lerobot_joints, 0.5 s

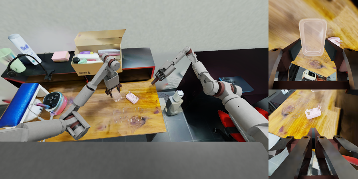R joints 161 -86 -80 -8 29 103 -121, 649 -156 109, -32 62 -72, 90 45 -1, 0. L joints -116 -103 131 -92 -10 120 -86, 544 131 109, -1 0 -100, 63 -78 0, 56. Torso joints 634. Base. Head 0 55. Camera 114 -3 774, 58 -1 -82, 0 -100 1
{"right_j1.pos": 161.1, "right_j2.pos": -86.3, "right_j3.pos": -79.8, "right_j4.pos": -8.1, "right_j5.pos": 28.7, "right_j6.pos": 103.4, "right_j7.pos": -120.6, "right_grip.pos": 0, "left_j1.pos": -116.1, "left_j2.pos": -102.6, "left_j3.pos": 130.9, "left_j4.pos": -92.2, "left_j5.pos": -9.7, "left_j6.pos": 119.9, "left_j7.pos": -85.7, "left_grip.pos": 72, "t1.pos": 633.7, "forward.pos": 0.0, "left.pos": 0.0, "turn_left.pos": 0.0, "pan.pos": 0.0, "tilt.pos": 54.9}

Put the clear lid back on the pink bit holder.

{"right_j1.pos": 161.7, "right_j2.pos": -85.9, "right_j3.pos": -77.3, "right_j4.pos": -7.5, "right_j5.pos": 26.3, "right_j6.pos": 103.1, "right_j7.pos": -121.3, "right_grip.pos": 0, "left_j1.pos": -119.1, "left_j2.pos": -103.1, "left_j3.pos": 134.0, "left_j4.pos": -87.9, "left_j5.pos": -12.9, "left_j6.pos": 117.3, "left_j7.pos": -91.5, "left_grip.pos": 63, "t1.pos": 633.7, "forward.pos": 0.0, "left.pos": 0.0, "turn_left.pos": 0.0, "pan.pos": 0.0, "tilt.pos": 54.8}
